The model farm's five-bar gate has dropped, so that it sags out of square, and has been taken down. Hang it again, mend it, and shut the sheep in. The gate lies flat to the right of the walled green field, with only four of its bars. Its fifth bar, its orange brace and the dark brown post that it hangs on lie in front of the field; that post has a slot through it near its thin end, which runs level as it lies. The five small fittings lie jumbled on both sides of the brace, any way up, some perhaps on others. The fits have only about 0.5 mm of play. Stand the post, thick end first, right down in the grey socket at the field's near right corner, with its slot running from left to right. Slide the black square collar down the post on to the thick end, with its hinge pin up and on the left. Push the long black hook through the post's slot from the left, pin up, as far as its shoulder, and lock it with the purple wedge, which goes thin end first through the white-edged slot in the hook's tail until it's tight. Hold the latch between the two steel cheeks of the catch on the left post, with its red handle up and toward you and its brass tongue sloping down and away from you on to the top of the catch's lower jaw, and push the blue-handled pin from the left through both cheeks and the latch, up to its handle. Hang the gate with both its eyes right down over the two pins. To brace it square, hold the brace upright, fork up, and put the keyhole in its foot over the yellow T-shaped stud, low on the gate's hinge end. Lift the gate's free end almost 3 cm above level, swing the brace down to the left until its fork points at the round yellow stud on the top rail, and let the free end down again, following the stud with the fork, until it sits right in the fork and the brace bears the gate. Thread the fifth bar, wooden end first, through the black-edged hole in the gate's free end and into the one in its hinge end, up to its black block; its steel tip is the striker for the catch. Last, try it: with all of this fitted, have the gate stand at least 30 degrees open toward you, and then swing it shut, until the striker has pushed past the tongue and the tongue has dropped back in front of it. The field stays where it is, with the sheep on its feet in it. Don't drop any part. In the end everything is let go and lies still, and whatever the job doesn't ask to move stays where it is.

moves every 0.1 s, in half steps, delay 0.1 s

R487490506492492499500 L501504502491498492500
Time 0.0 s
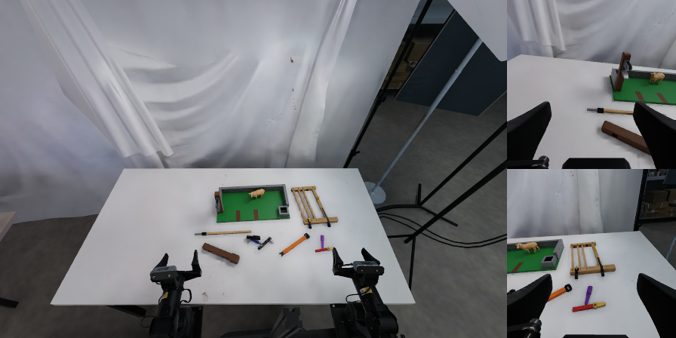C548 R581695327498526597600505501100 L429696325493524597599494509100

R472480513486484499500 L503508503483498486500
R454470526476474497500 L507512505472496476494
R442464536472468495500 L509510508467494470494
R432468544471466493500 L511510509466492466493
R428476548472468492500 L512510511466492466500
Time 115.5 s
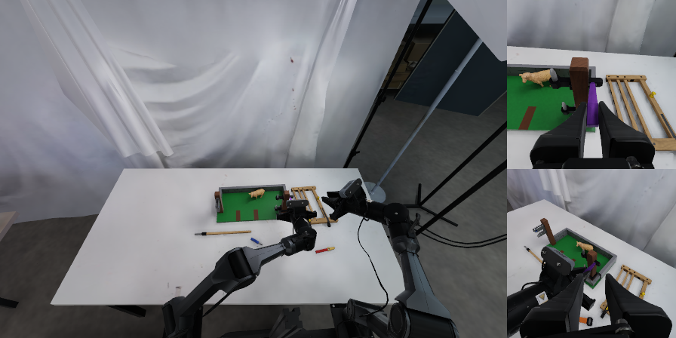C548 R560662363442550564573499568024 L537704380495549587600498507013

L499508514
L498508513
L498508513
L498508513
L498506513
L498506513
L496506511
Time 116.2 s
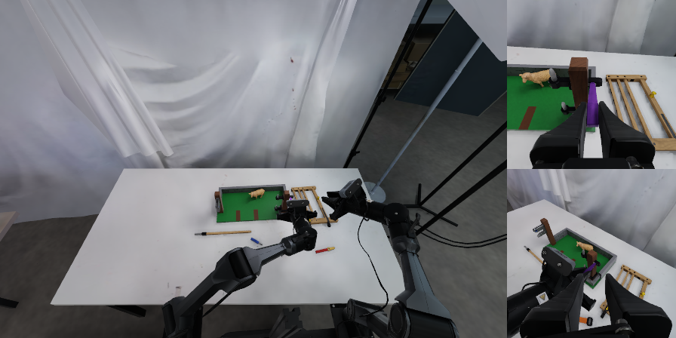C548 R560662363442550564573499568024 L537704380494549587600499507014

L495506512
L497508503
L496508493
L497508487
L499510480
L500506484
L502500490
L503500495
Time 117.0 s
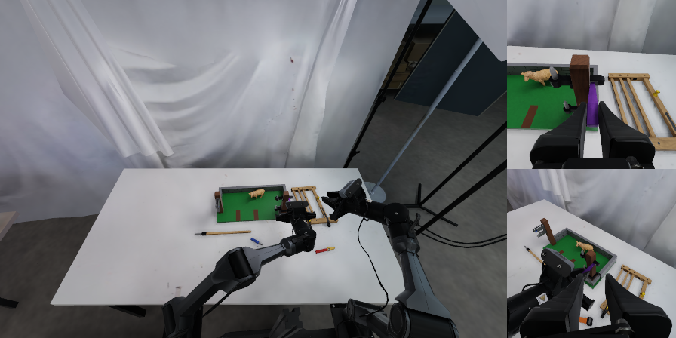C548 R560662363442550564573499568024 L536705380493549587600500508014

L503502497
L506500498
L507498496
L507496496
L506496498
L505498496
L506496495
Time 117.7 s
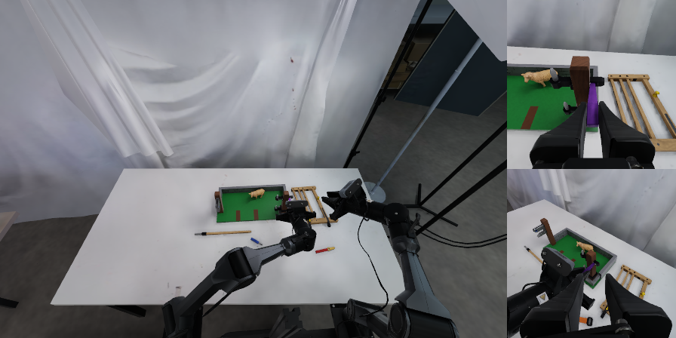C548 R560662363442550564573499568024 L536705380493548587600500508014

L506498495
L507500496
L506502498
L506504498
L506504498
L507502496
L507500496
L506498498
L506498498
L506496498
L506498498
L506500498
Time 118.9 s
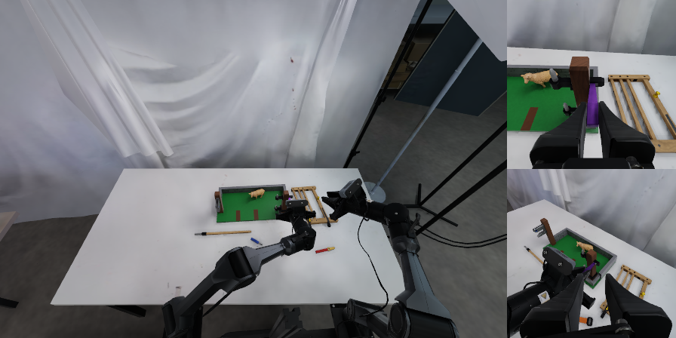C548 R560662363442550564573499568024 L536705381493548587600500507014

L506502498
L506504498
L506504500
L506504500
L505502503
L505500506
L505500503
L506500500
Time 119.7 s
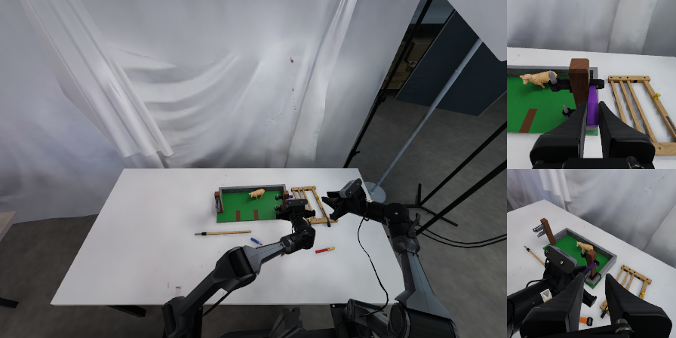C548 R560662363442550564573499568024 L536705382494548587600500508014

L506502498
L505500496
L505500496
L506502495
L505502496
L505500496
L505500496
L503500497
